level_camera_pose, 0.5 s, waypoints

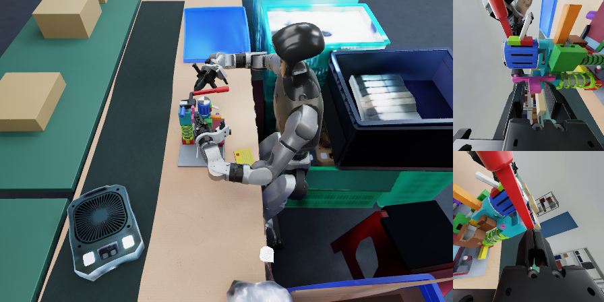R -107 726 845, -43 9 -90, -48 -86 15, 0. L -99 763 734, -34 2 94, 1 100 -2, 29. Camera 948, 0 79 61, 100 0 0
R473681461457509410452414515000 L475691434466502594501600498029

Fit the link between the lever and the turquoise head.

R474682461458508410451414515000 L475690432466502594501600498030
